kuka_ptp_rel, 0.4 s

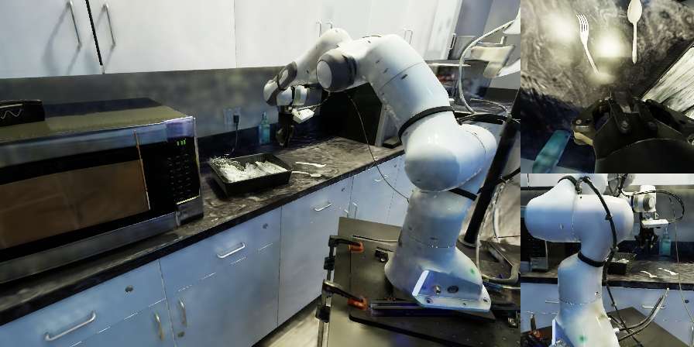R joints -35 45 -22 -77 18 125 -45, 476 -591 105, 5 -6 -100, 28 96 -5, 31. Camera 230 618 511, 26 -87 -41, -96 -29 0

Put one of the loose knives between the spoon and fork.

PTP_REL {A1 4.90, A2 -0.27, A3 -1.83, A4 -0.99, A5 1.57, A6 -2.82, A7 18.03}
GRIP(30.7)
